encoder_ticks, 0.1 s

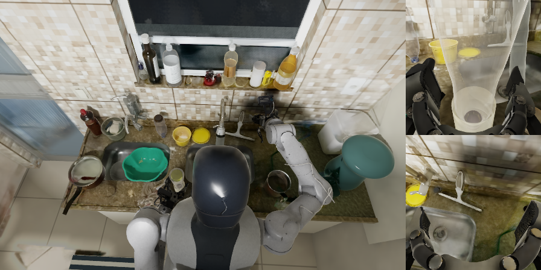R joints -17 -42 54 -110 -37 32 81, 557 -235 335, 81 13 -57, 16 -99 1, 121. L joints 134 -93 -93 -119 99 -23 41, 281 173 111, 91 -34 24, -35 -94 1, 89. Camera -142 26 1286, 51 3 -86, 4 -100 0
1856,1567,2658,801,1628,2408,2970,121,3570,985,992,699,3180,1783,2510,89

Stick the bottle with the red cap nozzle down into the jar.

1856,1567,2658,801,1628,2408,2970,121,3584,988,988,697,3181,1783,2516,90
